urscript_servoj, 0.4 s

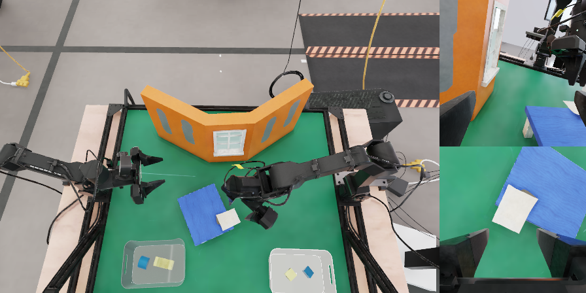R joints 11 102 78 -42 -7 138, -93 -50 129, -18 39 -90, 62 76 20, 62. L joints -11 20 0 16 -24 -13, 19 204 183, 22 -98 -3, -95 -22 22, 80. Camera -286 3 1023, 42 1 -91, 2 -100 -1
servoj([0.1859, 1.7719, 1.3550, -0.7322, -0.1198, 2.4153]) # right
rq_move(56) # right
servoj([-0.1990, 0.3416, 0.0086, 0.2860, -0.4243, -0.2348]) # left
rq_move(0) # left

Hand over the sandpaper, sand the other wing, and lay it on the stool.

servoj([0.1501, 1.5920, 0.9162, -0.2157, -0.1900, 2.0969]) # right
rq_move(58) # right
